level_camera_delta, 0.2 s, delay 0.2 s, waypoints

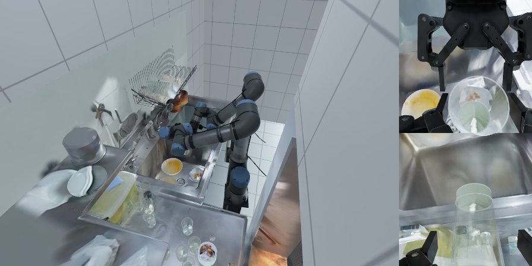R -93 1066 1119, -36 69 -62, 87 0 -50, 88. L -108 1023 1092, 33 74 58, 87 0 -50, 67. Camera 1604, 0 66 76, 100 0 0

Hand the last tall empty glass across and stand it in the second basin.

R496509490500500500496 L508500513501500501460
